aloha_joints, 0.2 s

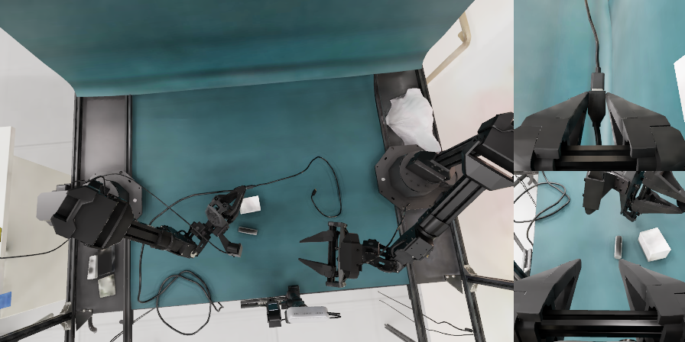R joints 50 -1 39 93 -53 -60, -189 -96 186, 16 90 -40, 99 -17 1, 38. L joints -31 24 41 -77 -78 106, -14 56 115, 68 -72 -10, -18 -3 -98, 16. Camera -154 16 1007, 22 -1 -98, -9 -100 -1
[-0.533, 0.418, 0.708, -1.348, -1.358, 1.854, 0.24, 0.880, -0.012, 0.689, 1.614, -0.929, -1.040, 0.57]

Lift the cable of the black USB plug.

[-0.529, 0.424, 0.670, -1.349, -1.344, 1.854, 0.00, 0.880, -0.012, 0.689, 1.614, -0.929, -1.040, 0.58]
